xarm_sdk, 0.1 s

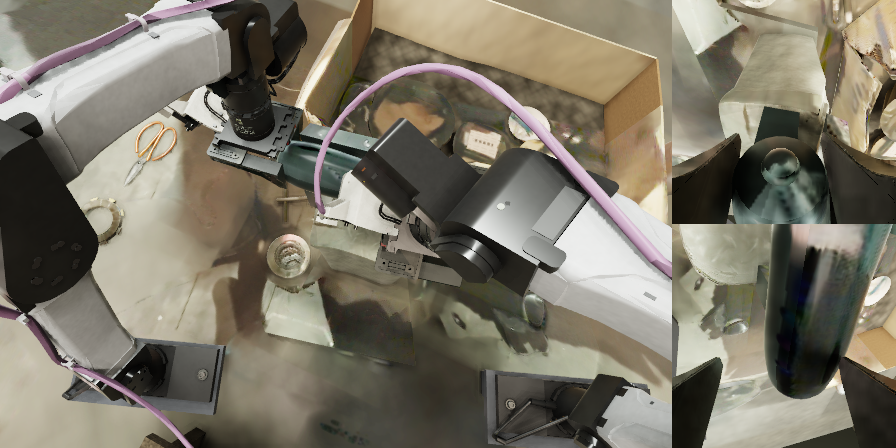R 225 -107 409, 32 3 -95, 94 -16 31, 87. L 319 128 354, -11 6 -99, 97 -22 -12, 60. Camera 84 7 885, 26 6 -96, 8 -100 -4
right.set_servo_cartesian([224.9, -106.5, 409.4, 161.7, -4.7, 82.0])
right.set_gripper_position(850)
left.set_servo_cartesian([319.0, 128.0, 354.2, -172.9, -2.2, 77.1])
left.set_gripper_position(589)

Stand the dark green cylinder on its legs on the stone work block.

right.set_servo_cartesian([224.5, -96.7, 457.5, 157.5, -9.4, 82.1])
right.set_gripper_position(848)
left.set_servo_cartesian([319.2, 128.0, 354.1, -172.8, -2.2, 77.2])
left.set_gripper_position(182)
